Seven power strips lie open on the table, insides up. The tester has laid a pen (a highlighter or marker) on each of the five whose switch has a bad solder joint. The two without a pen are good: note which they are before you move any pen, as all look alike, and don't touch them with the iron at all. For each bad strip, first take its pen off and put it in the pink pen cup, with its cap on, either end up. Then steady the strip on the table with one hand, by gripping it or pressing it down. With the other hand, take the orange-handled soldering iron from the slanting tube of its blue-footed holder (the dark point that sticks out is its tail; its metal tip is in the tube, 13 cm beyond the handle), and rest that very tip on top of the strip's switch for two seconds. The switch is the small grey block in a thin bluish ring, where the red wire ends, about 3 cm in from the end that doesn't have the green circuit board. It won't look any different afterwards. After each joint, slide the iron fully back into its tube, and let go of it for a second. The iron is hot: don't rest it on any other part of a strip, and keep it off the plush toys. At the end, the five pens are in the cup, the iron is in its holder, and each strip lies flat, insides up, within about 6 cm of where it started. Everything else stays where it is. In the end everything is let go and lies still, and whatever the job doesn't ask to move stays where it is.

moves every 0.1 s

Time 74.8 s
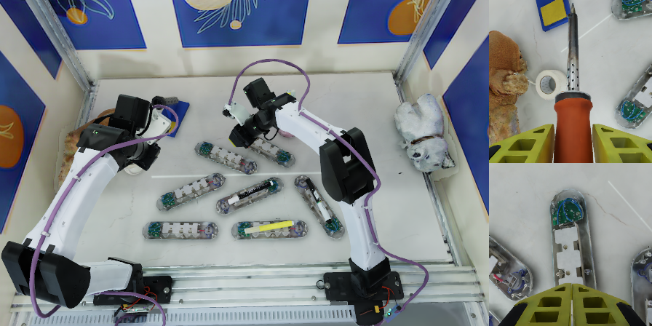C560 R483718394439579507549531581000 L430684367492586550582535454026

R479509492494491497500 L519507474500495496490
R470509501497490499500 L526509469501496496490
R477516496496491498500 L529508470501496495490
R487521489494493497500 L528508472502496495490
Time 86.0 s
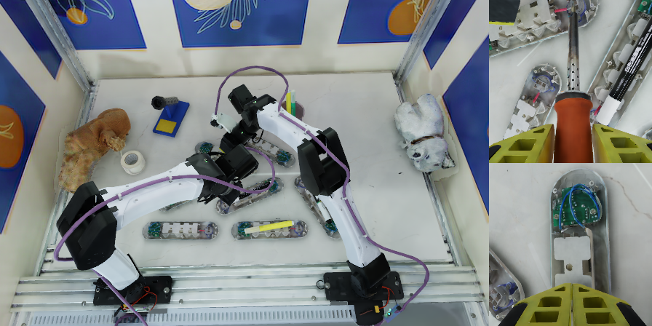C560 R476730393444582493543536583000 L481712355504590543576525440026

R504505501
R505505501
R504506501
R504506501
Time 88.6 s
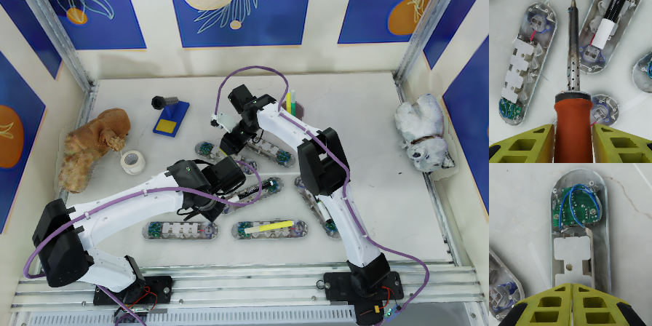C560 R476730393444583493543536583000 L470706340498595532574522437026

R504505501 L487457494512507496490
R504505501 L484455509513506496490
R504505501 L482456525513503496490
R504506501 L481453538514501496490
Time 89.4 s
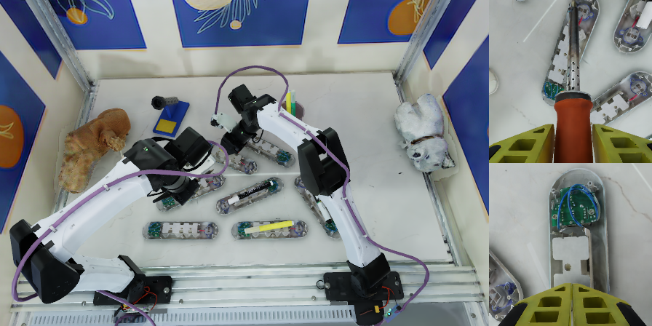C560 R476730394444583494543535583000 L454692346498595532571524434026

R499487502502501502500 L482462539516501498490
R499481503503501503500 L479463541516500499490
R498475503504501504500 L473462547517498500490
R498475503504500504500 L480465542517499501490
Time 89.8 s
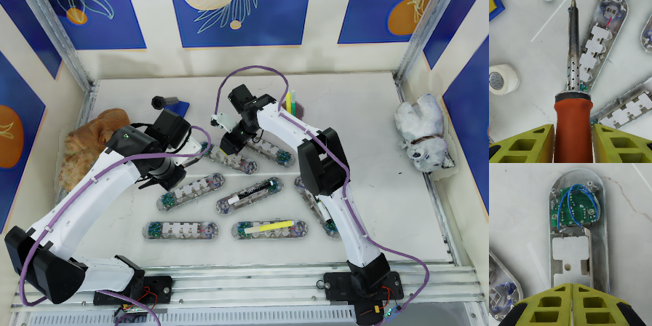C560 R476730394444583494543535583000 L447688352497594533572525435026

R500466500507498503500 L479468542516499502490
R503457499510496502500 L476468544516499502490
R506449498513494502500 L469466550516497503490
R505448497511494503500 L475468543517498503490
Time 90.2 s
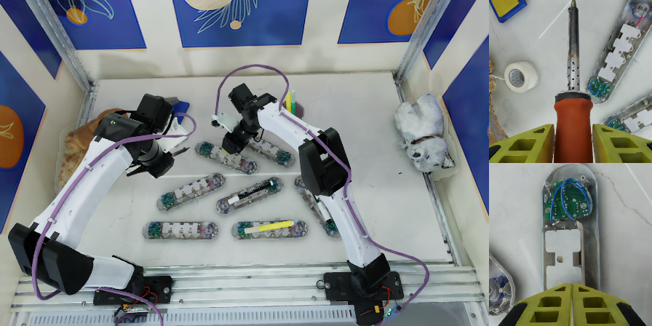C560 R478729394448586497543529586000 L438686360493594533573527437026

R502446491511492503540 L476468543517498504490
R500448488511490503540 L472468544516498504490
R499450484512488502528 L465466551517496505490
R496453483510489503500 L471468544517497505490
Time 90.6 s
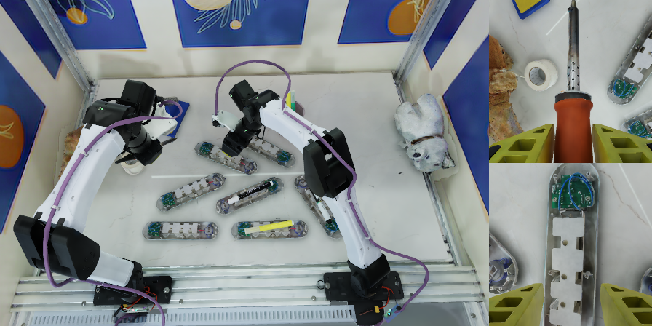C560 R481725393453588499537521590041 L429684368490594533574529439026

R496458480509488501500 L471469543517497505490
R497462478509487500500 L469468546517496505490
R499464476509486499500 L462466552518493506490
R498463480507488501500 L470468545517494506490
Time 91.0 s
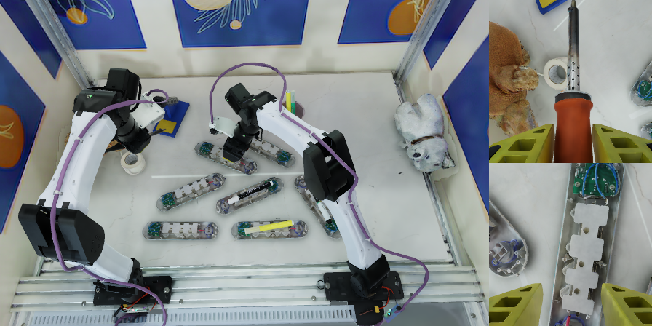C560 R482724388459591498528514595041 L421683375488594532576530442026

R498462478509486500500 L478473546516495506490
R500462475510484498500 L482477551515496506490
R502462470512481496500 L485482554514496505490
R502462467512480495500 L488486552513497505490
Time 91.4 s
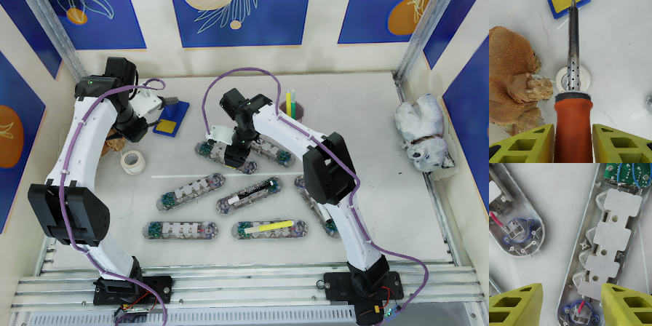C560 R483724383467594498517508598041 L419685383486594531577530443026

R503464467512479494500 L491481541514498505490
R505466468512479493500 L492474533516498505490
R506469468512479492500 L491469527517498505490
R507470468512480492500 L491469525517497505490
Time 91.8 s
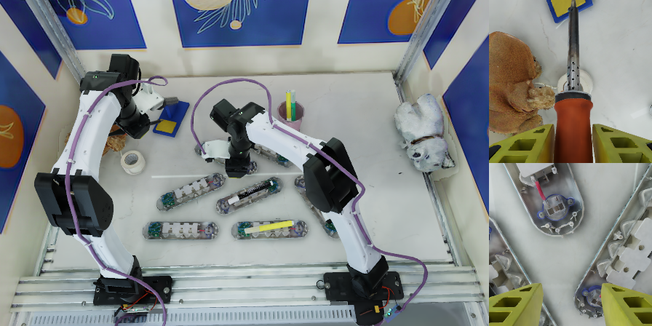C560 R485722375480598501496498600041 L419687387486595529576529442026

R507470468512480492500 L491470524517497505490
R508470469511480493500 L491472523516497505490
R507472469510481493500 L492474522515498504490
R507474470509483494500 L492478519514498504490
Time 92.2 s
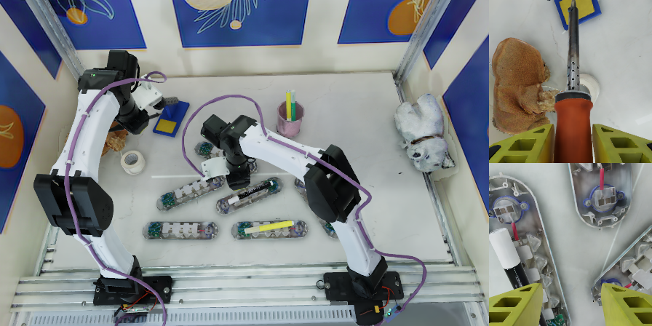C560 R487722364494600507472491596041 L418684390485593534576533444026

R505475477507487497500 L493483515511498503490
R503479481504491499500 L495487510508498502490
R501482486502495501500 L497489505506499501490
R501484487501497502500 L498491502504499501490
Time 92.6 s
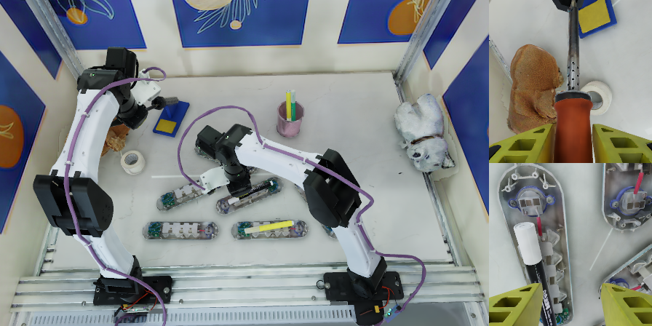C560 R488722361501599510463491592041 L417681393482590540576539448026

R500486485499497502500 L499494500
R499487485499497503500 L500498499
R498487485499498503500
R499489485498498502500 L501503499
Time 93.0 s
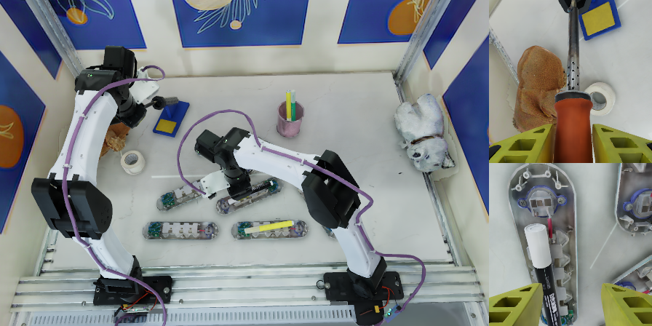C560 R488724359503599510460492591041 L417680393481589542576540449026

R498489486498498503500 L501503499
R498488488498499503500 L501503499
R499488489498499503500 L501503499
R499488489498499503500 L501502499
R499488489498499503500 L501503499
R498488489498499503500 L501502499
R498488489498499503500 L501502499
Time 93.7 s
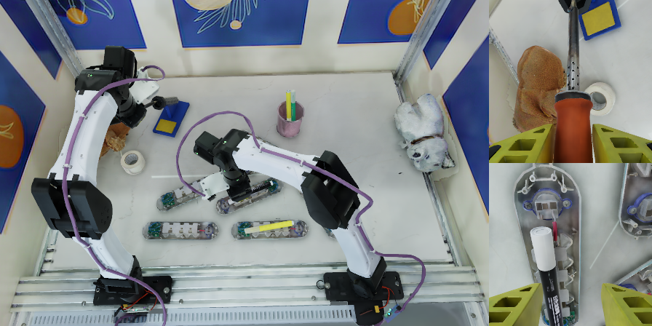C560 R488724358503599510459493591041 L417680393481589542576540449026

R499488490499500503500 L501503499
R499488493499500503500 L501502499
R499488496500501504500 L501502499
R497490498500501504500 L500502499
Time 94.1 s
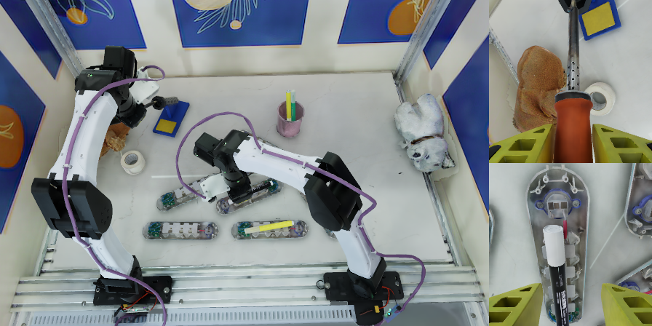C560 R488722356503599510458492591041 L417680393481589542576540449025

R497495499499501503500 L500502499
R498500499 L500502499
R498502500 L500502499
R499502501 L500502499
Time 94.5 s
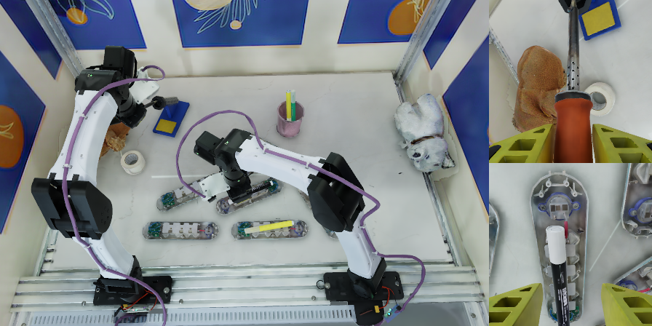C560 R488721355501600509458492591041 L417680393481589542576540449025

R499502501 L500502500
R500502501 L501502499
R500502502 L500502499
R500502502 L500502499
R500502502 L500502499
R500502501 L500502500
R500501501
R499501501
hold
L500502499
hold
R500501500500506500500 L499504498
R500501500500511501500 L497507497498500500490
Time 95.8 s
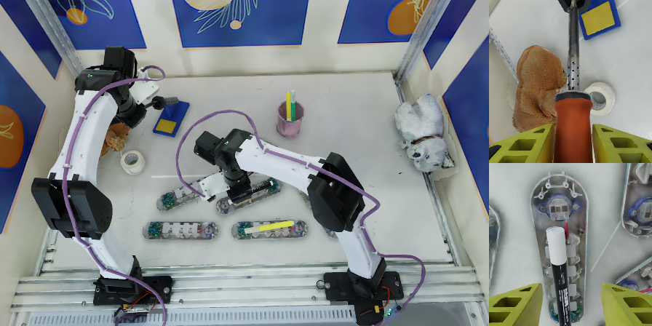C560 R488721355500600509461492592041 L417680393481589542576540449025

R502501501499518502500 L497506497
R504501502498523502500 L497502499
R504501502498526502500 L498500500
R506501502497529502500
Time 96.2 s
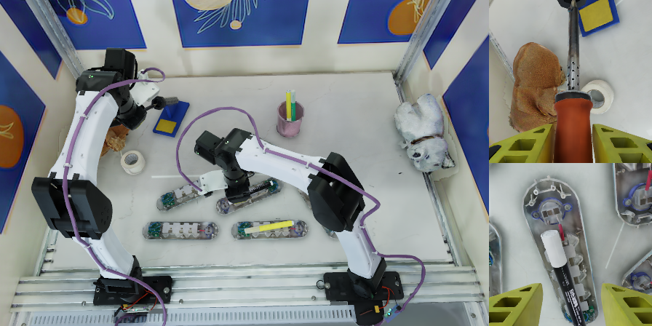C560 R488721355500600508480492598041 L416681392481589541576540448025

R507501502497530502500
R508501502497530502500
R508501501497530502500
R508501501497530501500
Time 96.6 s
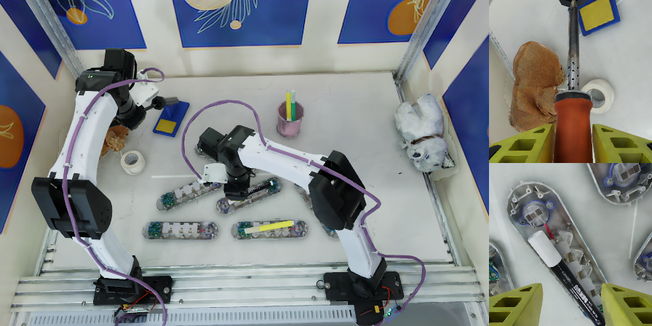C560 R489721356499600506506494600041 L416681392481589540576539449025

R508501501496530501500
R509500501496531501500
R508500501497531502500 L500501501500500500490
R508500501497531502500 L500504502499500500490
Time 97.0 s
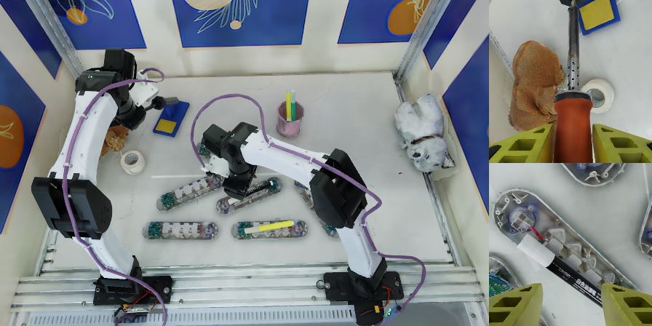C560 R491721357499600504538497593041 L416682392481590540576539449025

R508500501497530502500 L501507507
R509500501497530502500 L502511511497501500490
R510500501497530502500 L503513514497501500490
R510499500497530502500 L504514517497501500490
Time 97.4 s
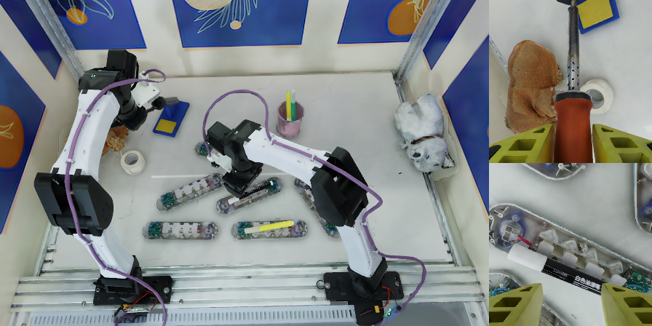C560 R492721358498600501560500580041 L416684393481590538576538448026

R509498500498530502500 L503506514
R508496501498530503500 L503503509
R507494501499530503500 L503502506
R506493503500531504500 L503502506
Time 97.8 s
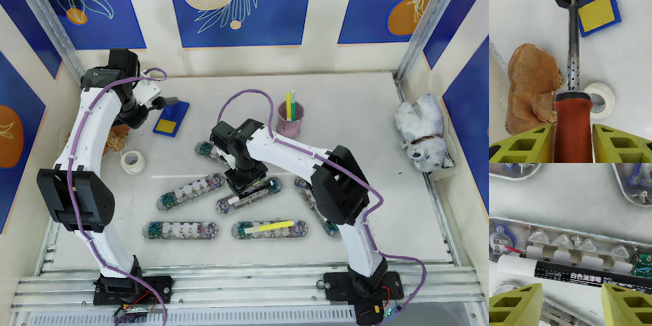C560 R495723358498600498582503557041 L416685395481591538576538448026

R506491504500531504500 L504505509
R505490505501531505500 L505508513498501500490
R504490506502530506500 L508515521496501500490
R504490506502530506500 L510520526495502501490
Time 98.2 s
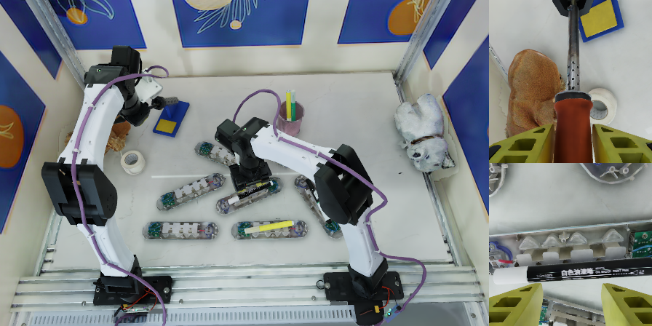C560 R497723358497600496594504534041 L416687398481591537576538447026

R503490506502530506500 L511525530495502501490
R502490507502531506500 L513528530494502502490
R503491507502531505500 L513528531495502502490
R503492507502529505500 L512527529496502502490
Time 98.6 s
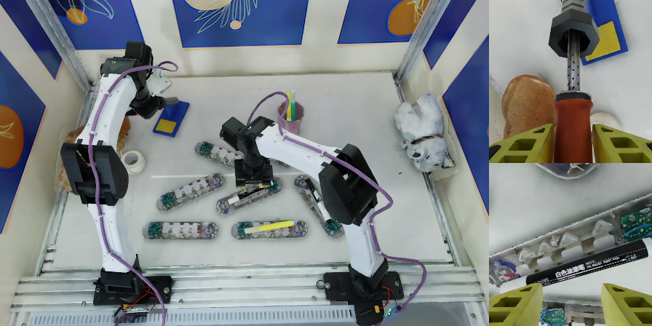C560 R499723359495600496600505502041 L420696411482592534575535444026

R502492507503522505500 L509519518496501502490
R502492506502522505500 L508515515497501502490
R502491506502521505500 L508514515
R502491506503519505500 L508515515
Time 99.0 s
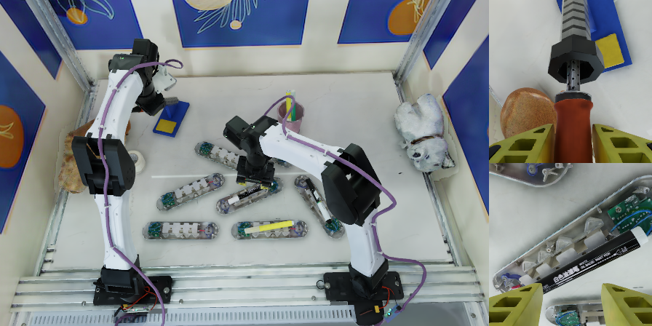C560 R500723359493600496598506480041 L421699416482593533574535443026

R503491507503521504500 L507514511
R504491507503524504500 L506511507
R504491508503528505500 L505510505
R505492508502529505500 L505509505
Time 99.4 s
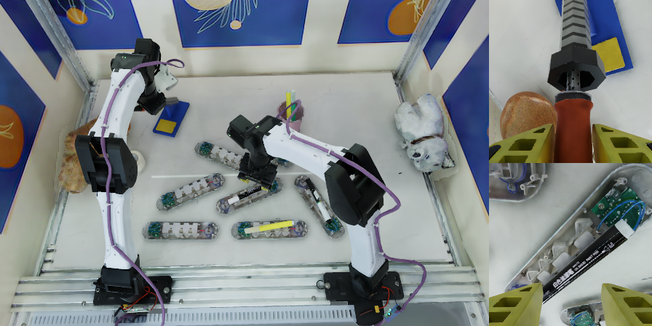C560 R501723360491600497591507459041 L422700417481593532574535443026

R505491508502530505500 L505509505
R504491508502530505500 L505509505
R504492507502530505500 L505509504
R504492507502530505500 L504507503
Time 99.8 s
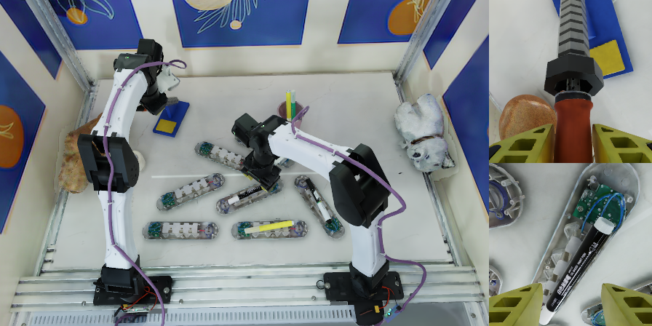C560 R503722361490599498578507437041 L423701418481593532574535442026

R504492507502531505500 L502504501
R505492508502531505500 L501503500
R506492507502526504500 L501502500
R507492506503521504500 L501502500
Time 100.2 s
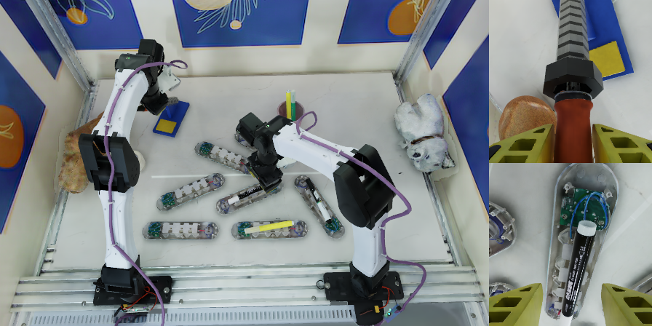C560 R505722362488599500555507417041 L423701418481593532573536442026

R505492504503514503500 L500502500
R503492504504508503500
R501492504504504503500
R501493504504502503500
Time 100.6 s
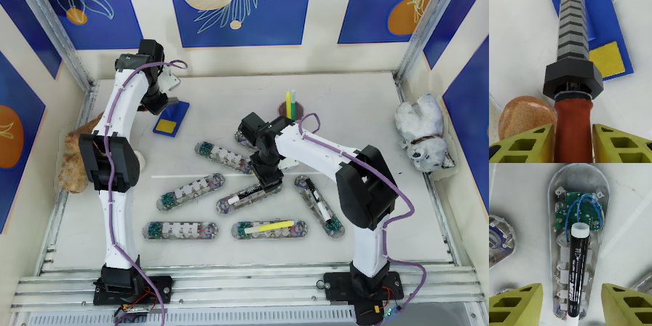C560 R505722362488599501548507412041 L423701418481593532574536442026

R501493504504501502500
R501493504504501502500
R501494504504501502500
R501496503503501501500
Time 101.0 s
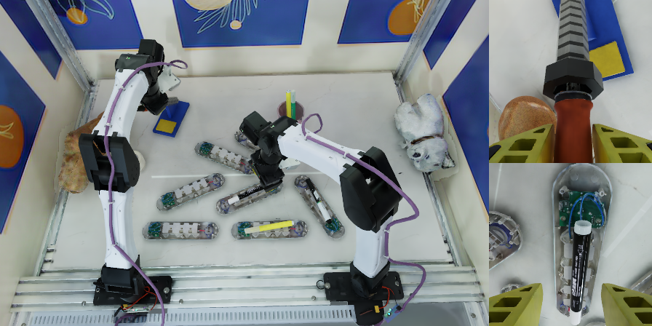C560 R505720362485599503546510412041 L423701418481593532574536442026

R501500502
hold
hold
hold
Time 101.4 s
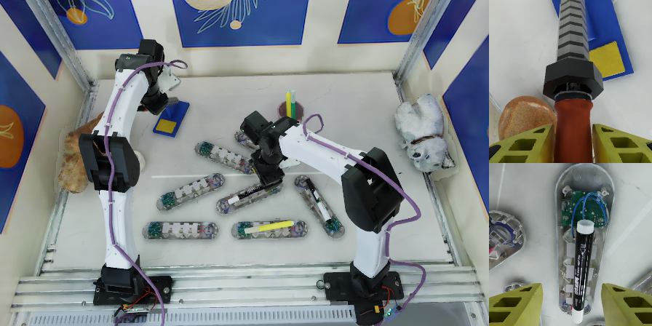C560 R505720363485599504546511412041 L423701418481593532574536442026

hold
R501502505502498500500 L500501500500500500521
R501503510504497502500 L500501500500500500521
R509508517504497502500 L500501500500500500519
R517511521504497501500 L500497498
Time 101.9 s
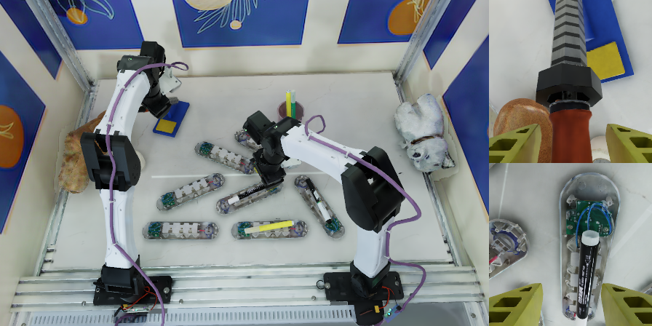C560 R506721364484599506545513412041 L423704419480593531574535442045

R521512519503499500500 L500492498
R520512514502499500500 L500491498
R517511509501499499500 L500490499
R509505506 L501488504505500499500
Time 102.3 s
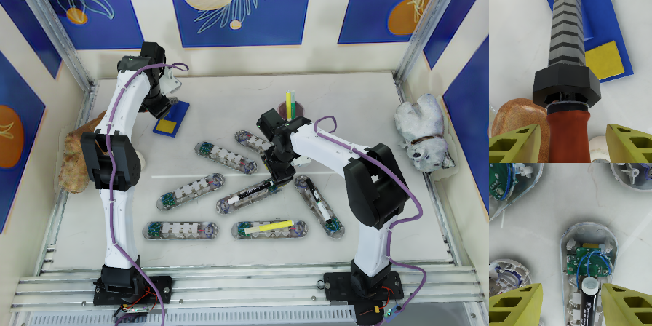C560 R515726369485599507542512410041 L423705419480593531574535442045

R503501505501497500500 L502487508507500499500
R499500503501496500500 L502486509507500499500
R499500502501496500500 L502485507507500499500
R499500502501497500500 L501485504506500499500
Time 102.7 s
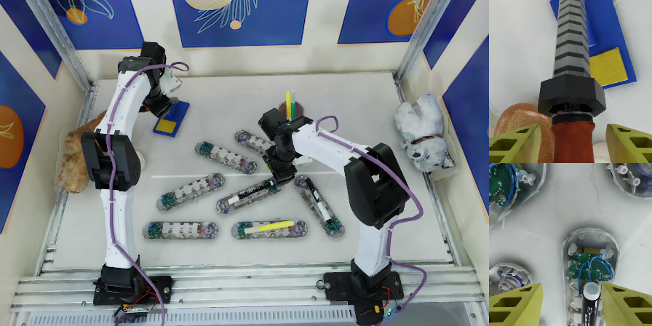C560 R515726370485599507542513410041 L423705421481592533574536443045

R499500502501497500500 L501485502506500499500
L501484500506500498500
L501482500507500498500
L501482501507500498500
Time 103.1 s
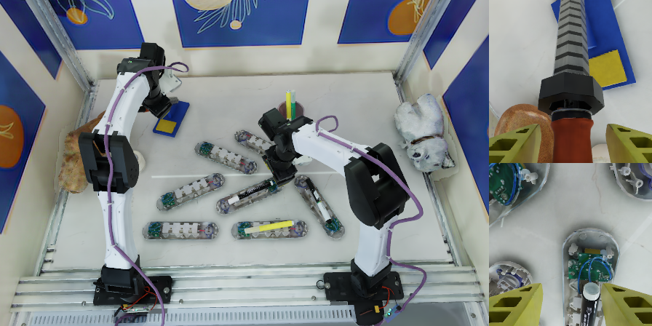C560 R515726370485599507544513411041 L424703420482591536574537444045

L500488501505500499500
L500498500
L499507497
L499509495
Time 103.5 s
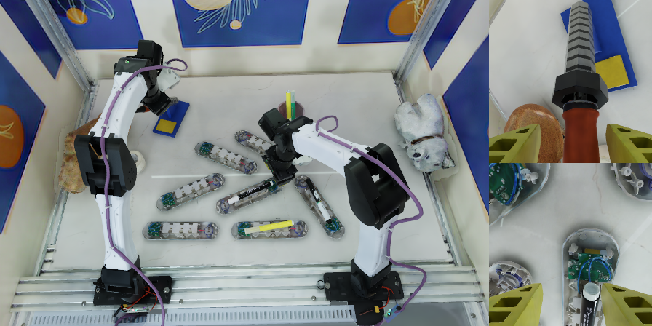C560 R515726370485599507544513411041 L424701420483590539574538445045

L499507493
L499504492
L499502493499500500500
L499501496
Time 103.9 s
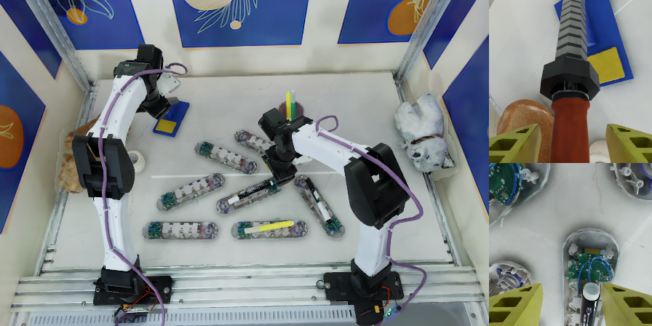C560 R515726370485599507544513411041 L423702418482591539574538445045

hold
L499502499
L499502499
L499502499
L499502499
L499502499
L500502499
L500502499
L499502499
L499502499
L500502499
L500502499
hold
L500502499
hold
hold
L499502499
L500502499
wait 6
R500500495498501499500
R501499490496502498500
R495495486496501498500
R491492482495500497500
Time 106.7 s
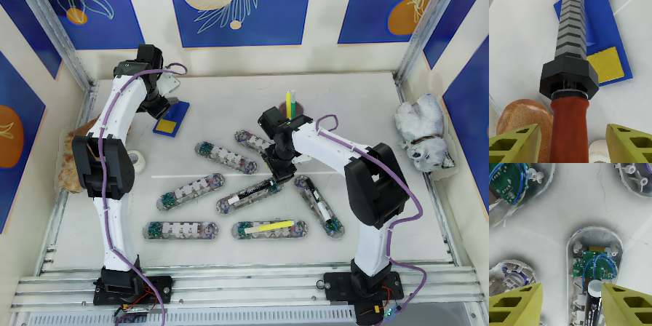C560 R514725371484598508543514411041 L423702418483591538574538444045

R490492481495500497500
R489494481495498497500
R493497482495498497500
R495498485496498497500
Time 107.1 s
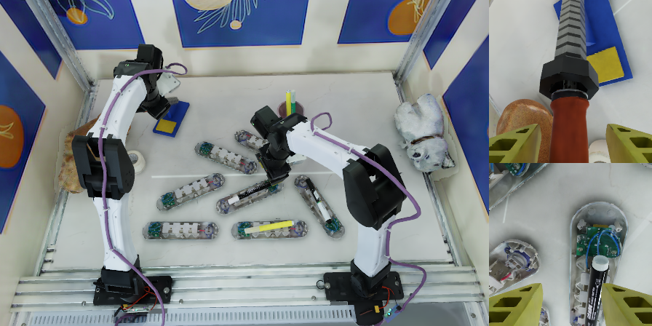C560 R510722369484598507544514411041 L423702418483591538574538444045

R495498485496498497500
R494498486497498498500
R494498486497498498500
R495498487497498498500
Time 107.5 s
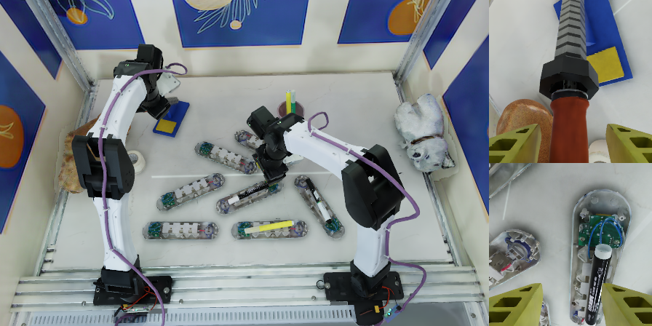C560 R508721368483598507545514412041 L423702418483591538574538444045

R497499488497498498500
R499500488497499497500
R501502488496499497500
R501502488496499497500
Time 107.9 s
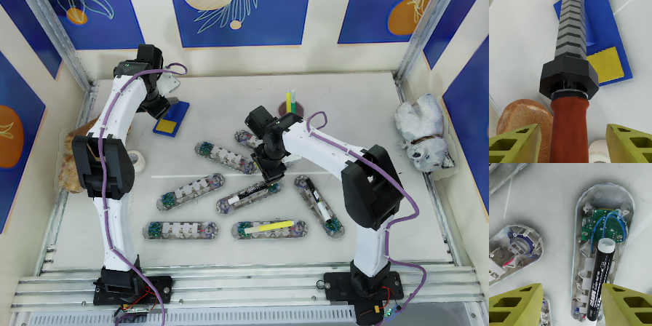C560 R506721368483598508546515412041 L423702418483591538574538444045

R502502488496499497500
R502501488497499497500
R502501490497499498500
R502501493
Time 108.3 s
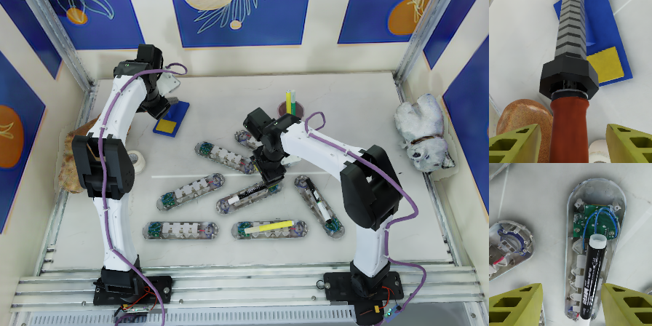C560 R506721366484599506547513413041 L423702418483591538574538444045

R502500496
R501500498
hold
hold
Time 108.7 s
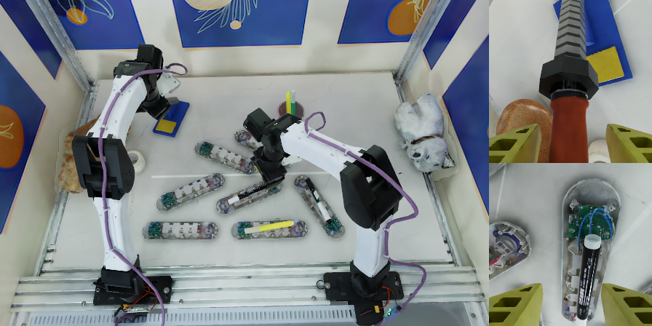C560 R507721365485599504547511412041 L423702418483591538574538444045

hold
R504503499499500499496
R507506499498500498500
R513511500497501497500
R517515501496502496500
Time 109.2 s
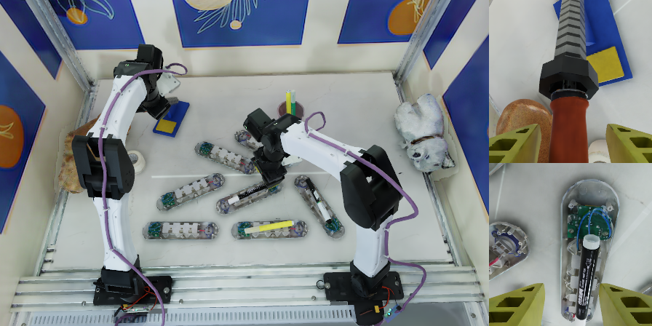C560 R507721365485599504547511412038 L423702418483591538574538444045

R516516500495502496500
R514514500496502496500
R511511499497501497500
R509508498498500498500
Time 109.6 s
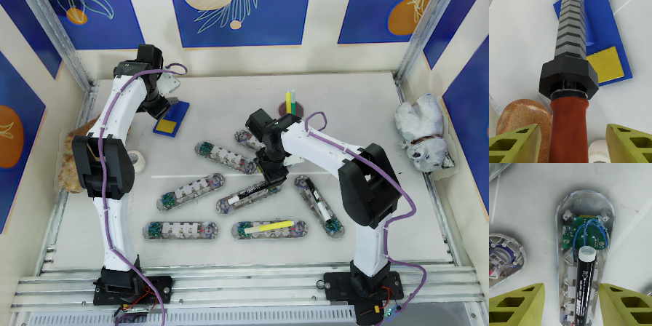C560 R509723365487599502546508411038 L423702418483591538574538444045

R508508498
R508507498
R506505500
R504503501
